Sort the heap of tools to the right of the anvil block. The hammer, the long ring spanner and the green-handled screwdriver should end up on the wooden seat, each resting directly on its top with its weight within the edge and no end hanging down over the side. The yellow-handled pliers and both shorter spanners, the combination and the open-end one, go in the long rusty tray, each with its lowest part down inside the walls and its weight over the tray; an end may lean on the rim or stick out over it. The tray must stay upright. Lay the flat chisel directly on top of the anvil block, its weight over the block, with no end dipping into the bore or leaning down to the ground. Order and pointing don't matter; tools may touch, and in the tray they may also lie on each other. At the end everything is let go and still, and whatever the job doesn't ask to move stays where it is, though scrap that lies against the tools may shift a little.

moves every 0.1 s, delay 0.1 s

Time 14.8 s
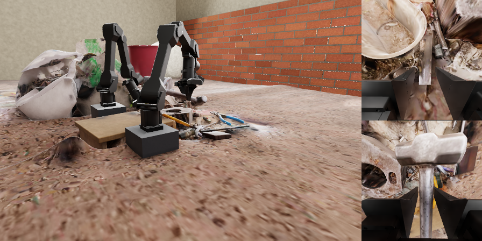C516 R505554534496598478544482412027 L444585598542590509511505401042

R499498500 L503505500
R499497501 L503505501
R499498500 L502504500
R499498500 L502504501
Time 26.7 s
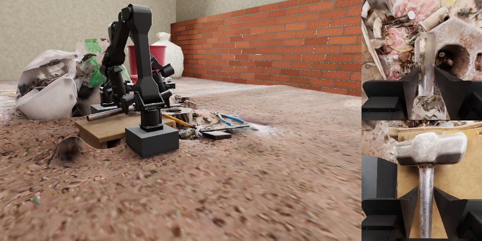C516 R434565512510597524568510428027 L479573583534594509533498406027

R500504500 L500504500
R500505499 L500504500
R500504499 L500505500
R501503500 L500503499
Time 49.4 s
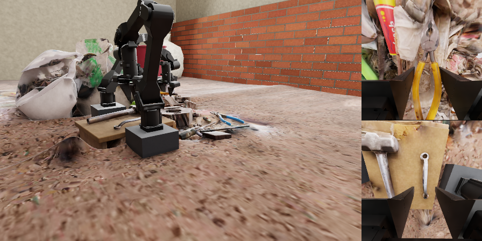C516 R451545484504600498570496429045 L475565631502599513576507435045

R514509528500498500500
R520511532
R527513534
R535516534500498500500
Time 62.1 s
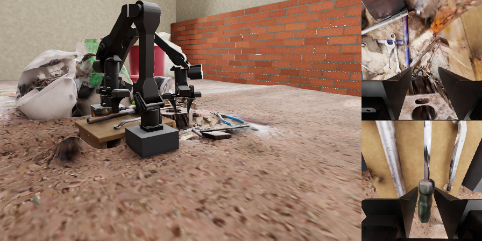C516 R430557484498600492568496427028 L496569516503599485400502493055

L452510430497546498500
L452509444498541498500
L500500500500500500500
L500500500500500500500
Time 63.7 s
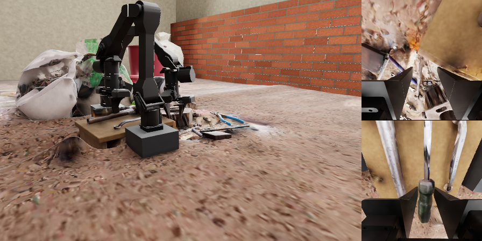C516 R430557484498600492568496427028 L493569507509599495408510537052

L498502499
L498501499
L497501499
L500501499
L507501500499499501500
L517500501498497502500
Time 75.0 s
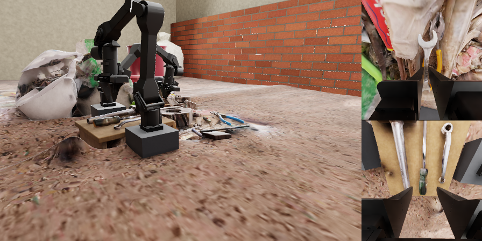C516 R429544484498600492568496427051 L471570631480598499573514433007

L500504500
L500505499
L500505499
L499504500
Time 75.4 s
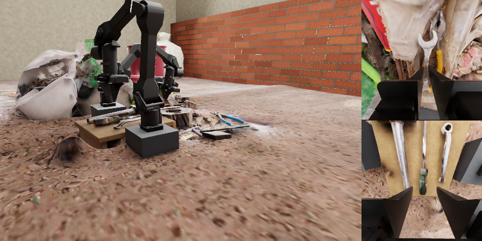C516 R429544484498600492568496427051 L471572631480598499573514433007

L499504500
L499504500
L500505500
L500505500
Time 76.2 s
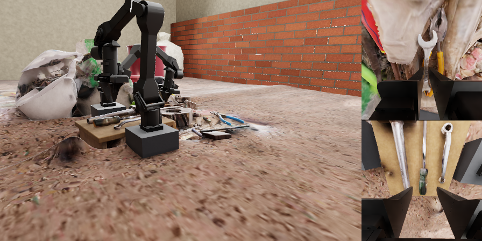C516 R429544484498600492568496427051 L471575631480598499573514433007

L499505499
L500503500
L500503500
L500504500
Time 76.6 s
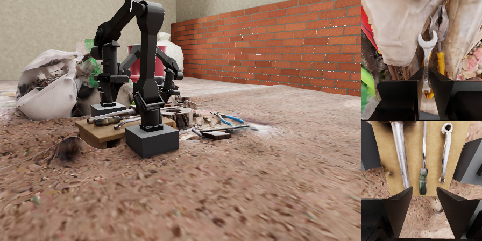C516 R429544484498600492568496427051 L471576630480598499573514433007

L499505499
L499505500
L499505500
L500500500
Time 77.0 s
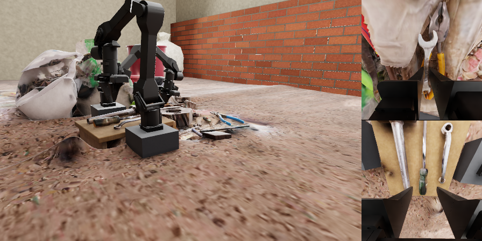C516 R429544484498600492568496427051 L471577630481598499573514433007

L500500500
hold
hold
L499501500500500500519
L499501500500500500519
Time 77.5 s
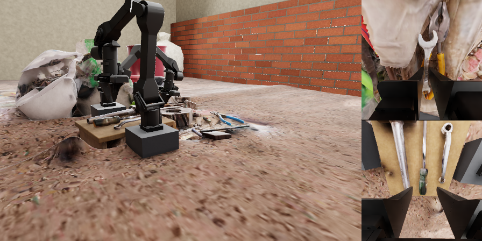C516 R429544484498600492568496427051 L471578630480598499573514433009

L499501500500500500517
hold
L500480499
L500461500
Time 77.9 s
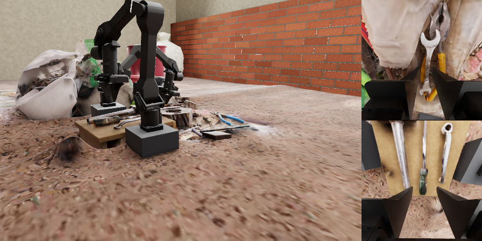C516 R429544484498600492568496427051 L471576631481598499573514433025

L508454494500508500500
L516459487500516500500
L512478490500512500500
L504492497500504500500
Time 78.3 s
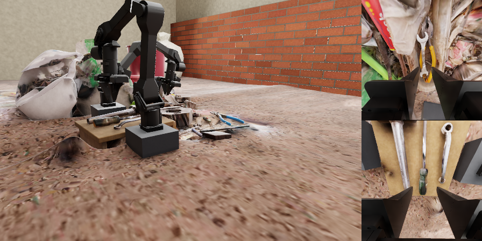C516 R429544484498600492568496427051 L475560627480598502562514423025

L499500501
hold
hold
hold
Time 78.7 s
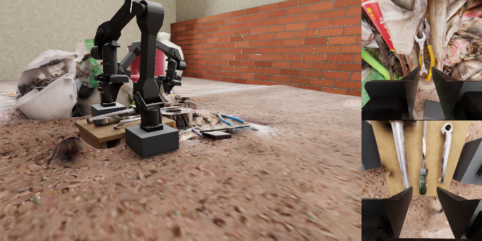C516 R429544484498600492568496427051 L475561628480598502563514424025

hold
L504500497500503499500
L517502488499510498500
L534505476498520497500
L550508461497530495500
L561511446496538494500
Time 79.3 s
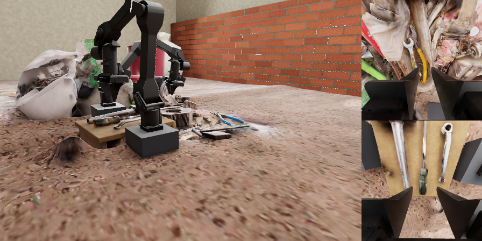C516 R429544484498600492568496427051 L486562619485599504543510410025

L566512432495544493500
L566513418495550492500
L562512406495553492500
L554512397495554492500
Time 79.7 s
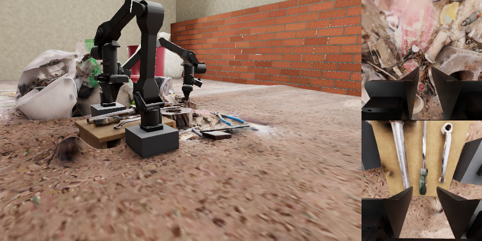C516 R429544484498600492568496427051 L513567588499600502478502403025

L544511392495554491500
L533511391496552491500
L521510397496548492500
L511508406496542493500
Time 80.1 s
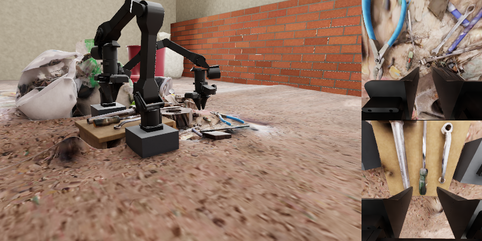C516 R429544484498600492568496427051 L526571550508599493423501436025

L504506422497535494500
L499504440498526495500
L498503464499516497500
L499502487499506499500
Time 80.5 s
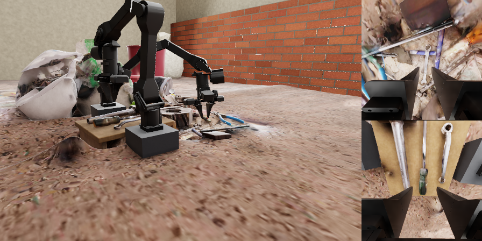C516 R429544484498600492568496427051 L528574520510598484403507477025

hold
hold
hold
hold
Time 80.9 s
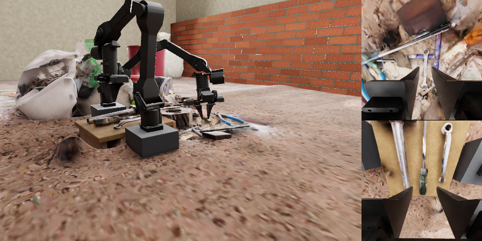C516 R429544484498600492568496427051 L528574520510598484403506477025

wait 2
L500504500
L500508500
L500509501
L500508500
L500509500
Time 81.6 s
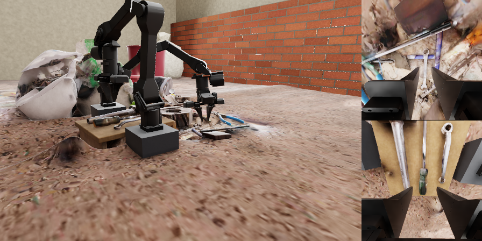C516 R429544484498600492568496427051 L528577520510598484403507478025

L500509500
L500508500
L500509500
L500508500
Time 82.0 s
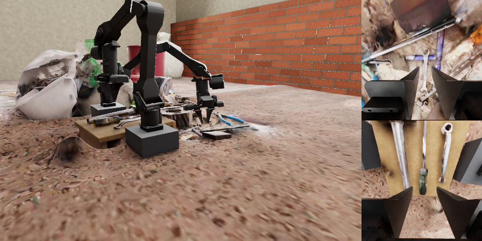C516 R429544484498600492568496427051 L528580520510598484403507478025

L500508500
L500508500
L500507500
L499506500
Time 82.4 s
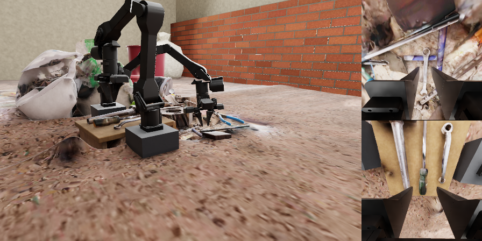C516 R429544484498600492568496427051 L527583520510598484403506478025

L499506500
L500505500
L500505500
L500505500
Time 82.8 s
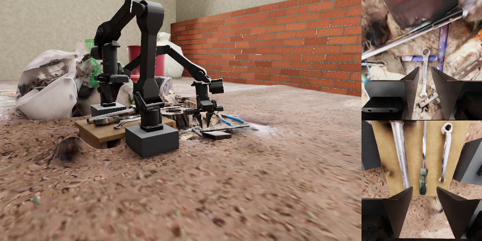C516 R429544484498600492568496427051 L527585520510598484403506478025

L500504500
L500504500
L500504500
L500505500
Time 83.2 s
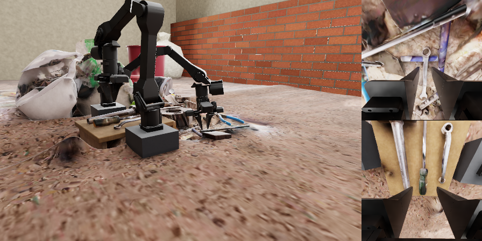C516 R429544484498600492568496427051 L527587520510598484403506478025

L500505500
L500505500
L500505500
L500503500
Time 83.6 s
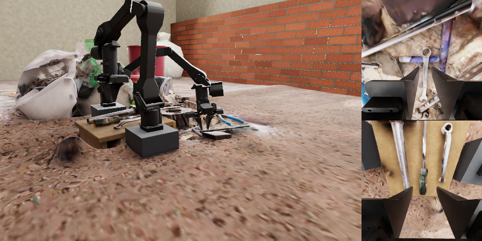C516 R429544484498600492568496427051 L527588520510598484403507478025

L499502500
hold
hold
hold
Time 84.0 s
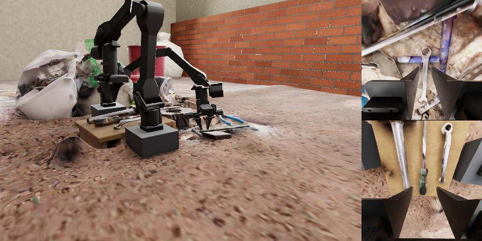C516 R429544484498600492568496427051 L527589520510598484403506478025

hold
L500500500500500500475
L500500500500500500475
L501500500500500500489
L500500500500500500494
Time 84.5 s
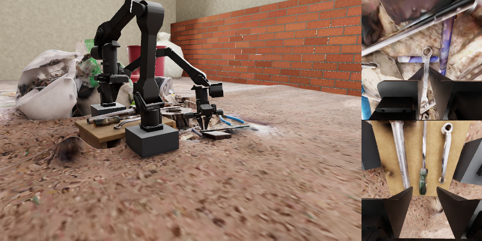C516 R429544484498600492568496427051 L527589520510598484403506477007

L500500500500500500494
L500500500500500500494
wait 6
L500480500500492500494
L500460500500484500494
L505448508500480500494
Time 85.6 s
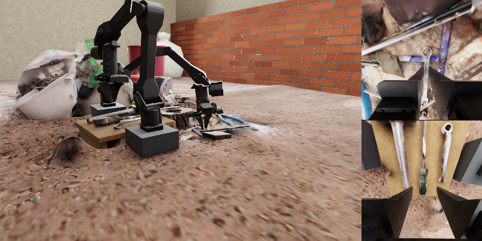C516 R429544484498600492568496427051 L527582520511598485406506468007

L508448517500480500494
L513454530500480500494
L516458539500480499494
L511475525500488499494
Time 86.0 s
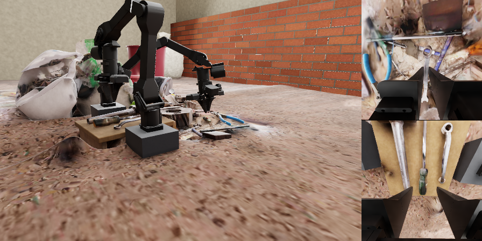C516 R429544484498600492568496427051 L532563530515598489418506443007

L503492508500496500494
hold
hold
hold
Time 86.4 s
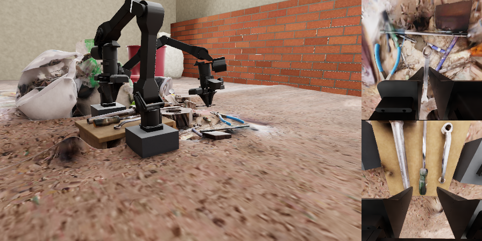C516 R429544484498600492568496427051 L533562533516598490420506440007

hold
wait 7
L500501508501497501494
L499504533501487503494
L495507564501474505494
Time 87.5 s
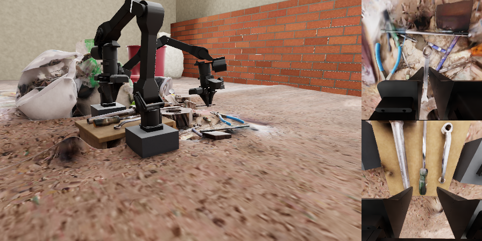C516 R429544484498600492568496427051 L533562537515598491424506436007

L486510593502461508494
L473512611502452510494
L459512620502447511494
L444511622503444511494
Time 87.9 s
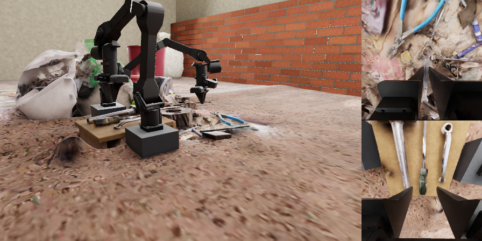C516 R429544484498600492568496427051 L523566579505600501476502403007

L430511615503443512494
L423510601503444511494
L421508584502450510494
L428506564502458509494
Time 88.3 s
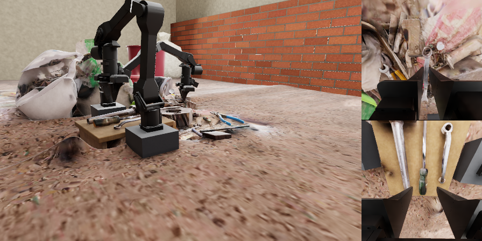C516 R429544484498600492568496427051 L493569620487599503550509414007

L442504544502468507494
L464503524501480504494
L486502508500493502494
L498500500
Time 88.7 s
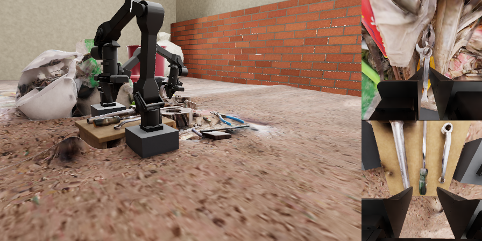C516 R429544484498600492568496427051 L477570632480598499573515433007

hold
hold
hold
hold
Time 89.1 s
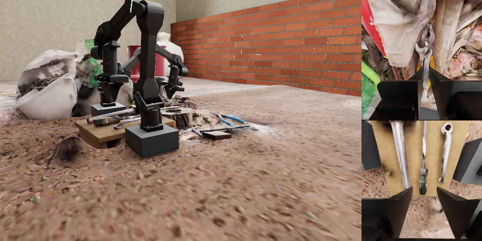C516 R429544484498600492568496427051 L478570632479598499572515433007

L500503500
L500504500
L501504500
L501505499
L501504500
L500505500
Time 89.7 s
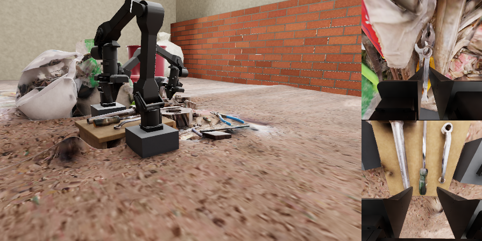C516 R429544484498600492568496427051 L478572631479598499572515433007

L501505499
L500505499
L500505499
L500505500
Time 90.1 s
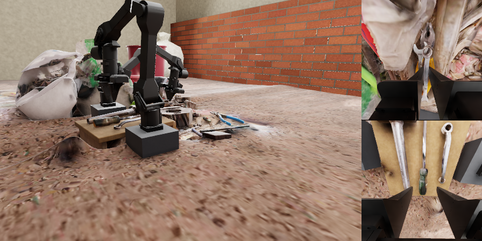C516 R429544484498600492568496427051 L478574631479598499572515432007

L501505499
L501505499
L501505499
L500505499
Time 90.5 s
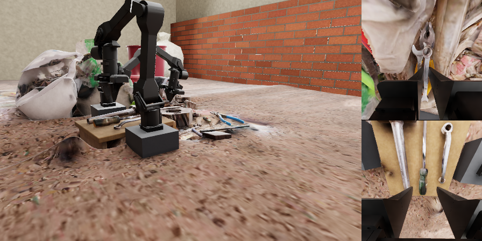C516 R429544484498600492568496427051 L478576631479598499572515432007

L500505500
L501505500
L501505499
L500505499
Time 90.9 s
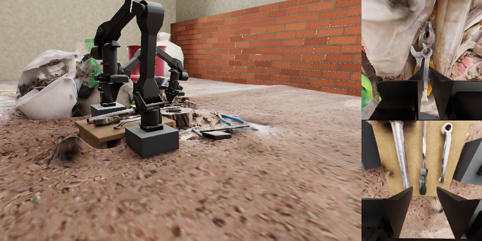C516 R429544484498600492568496427051 L478577631479598499572515432007

L500505499
L500505499
L501505499
L500500500
